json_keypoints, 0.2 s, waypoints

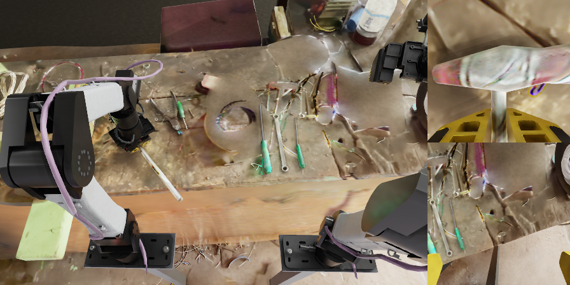R 257 -342 300, 43 -11 -90, -25 -97 0, 94. L 280 252 27, 7 9 -99, 64 -77 -2, 11. Camera -120 -2 710, 51 5 -86, 2 -100 -4
{"right": {"points": [205.4, -328.3, 408.0, 270.8, -286.8, 300.1, 242.4, -397.1, 300.6]}, "left": {"points": [271.3, 241.6, 145.9, 289.5, 240.3, 26.3, 269.9, 264.1, 27.0]}}

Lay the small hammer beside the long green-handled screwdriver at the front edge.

{"right": {"points": [205.3, -328.2, 408.3, 270.7, -286.5, 300.3, 242.3, -397.3, 300.9]}, "left": {"points": [286.9, 242.4, 178.8, 304.7, 245.3, 59.7, 292.0, 260.7, 59.9]}}
